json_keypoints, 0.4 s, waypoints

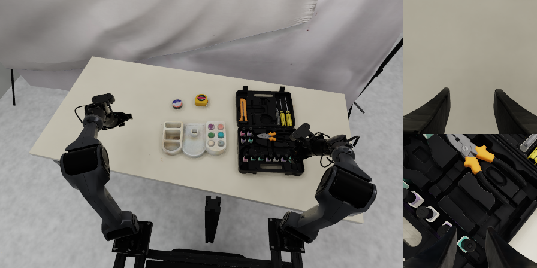R 310 -354 98, 42 24 -87, 61 -79 8, 26. L 415 386 136, 36 9 -93, 24 -97 0, 39. Camera -132 15 962, 51 1 -86, 0 -100 -2
{"right": {"points": [259.6, -382.9, 203.1, 296.2, -336.0, 96.4, 324.4, -372.2, 100.1]}, "left": {"points": [371.3, 374.3, 247.2, 421.7, 356.8, 135.8, 407.4, 414.3, 136.0]}}

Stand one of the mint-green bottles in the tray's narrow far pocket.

{"right": {"points": [251.7, -396.2, 186.5, 288.8, -345.5, 81.9, 316.7, -380.8, 84.3]}, "left": {"points": [371.3, 374.2, 247.4, 421.9, 356.5, 136.0, 407.4, 414.6, 136.2]}}
